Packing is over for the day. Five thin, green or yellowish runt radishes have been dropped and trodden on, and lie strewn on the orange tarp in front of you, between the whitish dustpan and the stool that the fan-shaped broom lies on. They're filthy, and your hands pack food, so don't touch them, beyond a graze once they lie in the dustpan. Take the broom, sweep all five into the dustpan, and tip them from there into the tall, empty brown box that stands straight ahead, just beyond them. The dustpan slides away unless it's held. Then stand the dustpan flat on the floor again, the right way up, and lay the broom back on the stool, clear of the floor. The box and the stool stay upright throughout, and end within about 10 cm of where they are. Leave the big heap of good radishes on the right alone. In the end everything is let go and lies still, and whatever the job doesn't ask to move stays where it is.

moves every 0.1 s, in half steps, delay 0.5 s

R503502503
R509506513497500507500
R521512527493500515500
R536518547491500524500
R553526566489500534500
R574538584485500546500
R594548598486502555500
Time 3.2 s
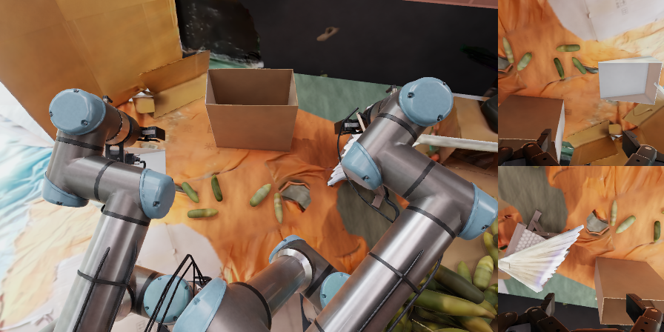C559 R568661369500587549400501498088 L425665367497588547400498498088

R614562611485504566500
R637574620486508573500
R658590625488512580500
R680604626491516586500
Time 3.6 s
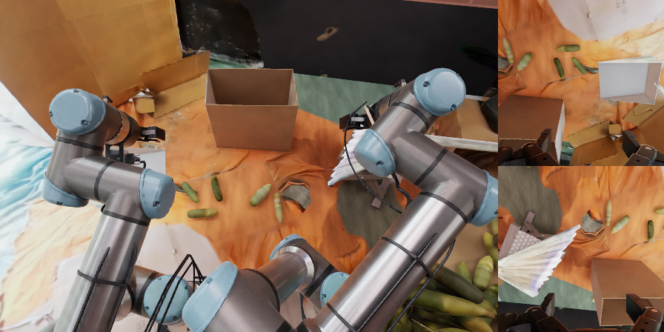C559 R572663374492589546400492498088 L425665367497588547400498498088

R699622624494522590500
R658598592497518569500
R669612586499522570500
R680628578501528571500
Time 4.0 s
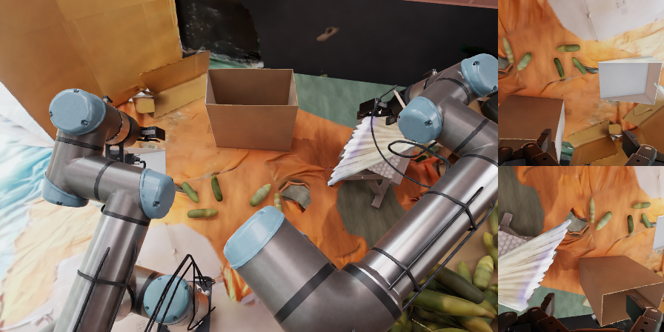C559 R584670387469586540406467500088 L425665367497588547400498498088

R703654575503534576500
R665628558501528560500
R674644549503532561500
R678658539503534561500
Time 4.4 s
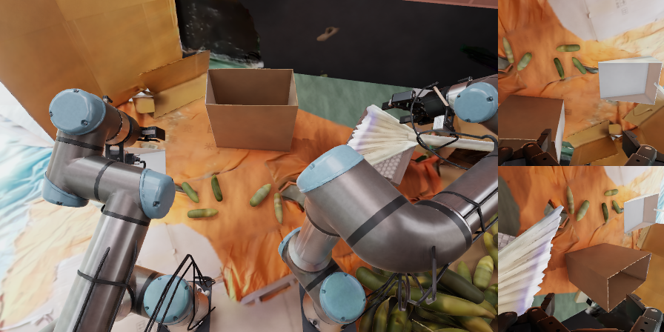C559 R605683401444573540423437508088 L425665367497588547400498498088

R687678533504540563500
R648644522504532550500
R645652514502534549500
R637654508503534547500
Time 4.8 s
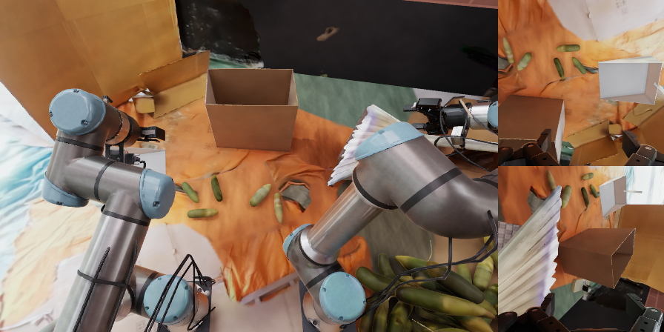C559 R626699410431554548446418516088 L425665367497588547400498498088

R633660502502534545500
R622654497501532542500
R602636494501528536500
R574604492501522527500
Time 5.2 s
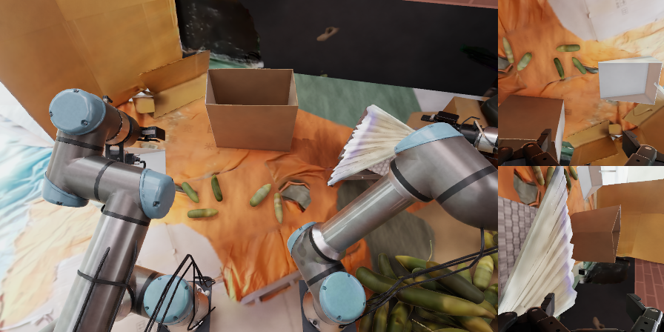C559 R647717415428536559470407521088 L425665367497588547400498498088

R549568494501514516500
R528540495500508509500
R516520499500504504500
R509510500
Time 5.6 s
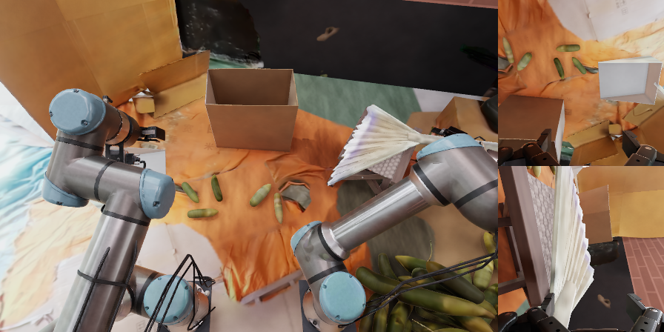C559 R662735415431523568491403523088 L425665367497588547400498498088

R504504500
R503502499
hold
L499502506
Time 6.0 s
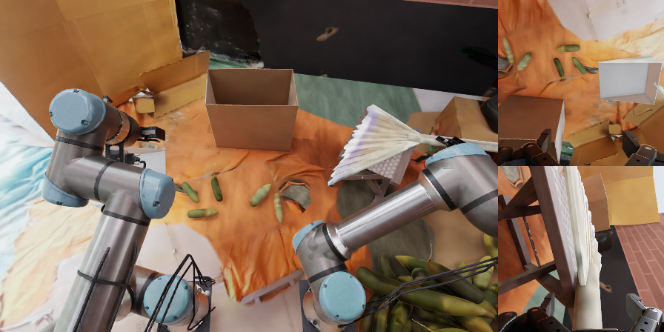C559 R669745414434517573501403523088 L425665367497588547400498498088

L499506522499500497500
L498514548498502495500
L492526580497502492500
L481538614496504489500
L459558646496504485500
L434580674499504482500
